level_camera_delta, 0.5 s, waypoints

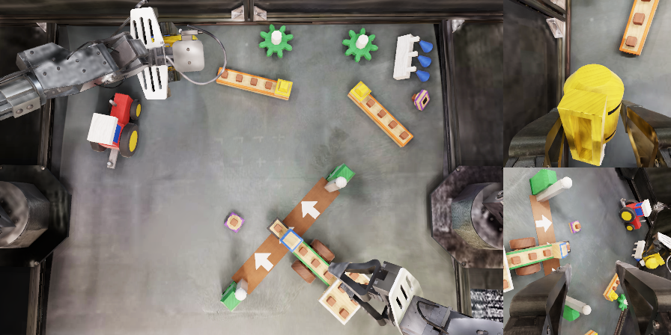R 130 621 -88, -71 66 24, -44 -69 58, 45. L -145 753 322, 36 83 43, 8 43 -90, 53. Camera 861, 0 99 12, 100 1 0

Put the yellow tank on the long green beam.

R479479497504497518499 L561497460498504475459
